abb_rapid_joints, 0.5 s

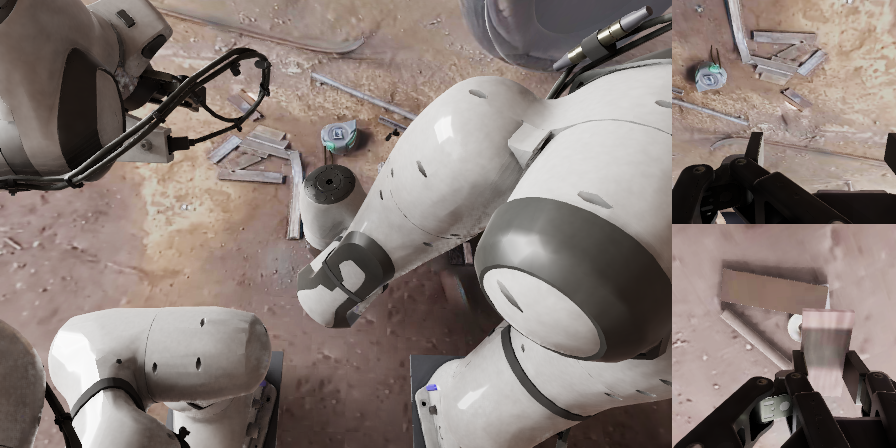R joints 43 -3 6 -169 1 165 -17, 217 27 97, 0 0 -100, -90 44 0, 34. L joints 2 -64 8 -161 3 125 7, 343 269 443, 47 -1 -88, 3 100 0, 89. Camera -114 -2 969, 45 3 -89, 3 -100 -2
T_ROB_R: MoveAbsJ [43.4,-3.4,5.6,-168.8,1.3,165.4,-17.4], vmax, fine, tool0;
T_ROB_R: g_MoveTo 33.8;
T_ROB_L: MoveAbsJ [2.2,-64.0,7.8,-161.2,3.2,125.2,6.8], vmax, fine, tool0;
T_ROB_L: g_MoveTo 88.8;

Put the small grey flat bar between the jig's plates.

T_ROB_R: MoveAbsJ [41.8,-9.0,1.8,-171.0,3.6,163.1,-30.1], vmax, fine, tool0;
T_ROB_R: g_MoveTo 0.2;
